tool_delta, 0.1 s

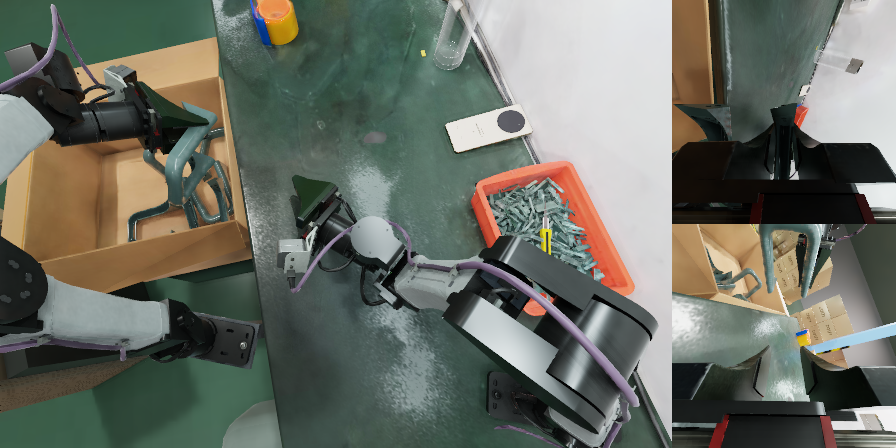R -116 510 216, -86 -1 51, 25 -88 41, 47. L -283 453 325, 65 58 49, 44 -82 37, 24. Camera 610, -8 95 29, 100 8 0

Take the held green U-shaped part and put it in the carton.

R504506496500501503499 L541476487504518512476
